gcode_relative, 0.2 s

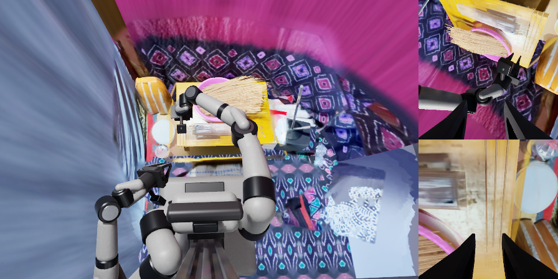R 454 109 112, 0 0 -100, -4 100 0, 26. L 171 148 332, 64 -45 -62, 12 86 -50, 36. Camera -5 -4 1196, 31 -1 -95, -1 -100 1

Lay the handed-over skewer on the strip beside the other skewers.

T1 G91 G1 X-2.2 Y1.0 Z7.2 A0.0 B-0.2 C0.2 S30.4
T2 G91 G1 X0.0 Y0.0 Z0.0 A0.0 B0.0 C0.0 S36.6
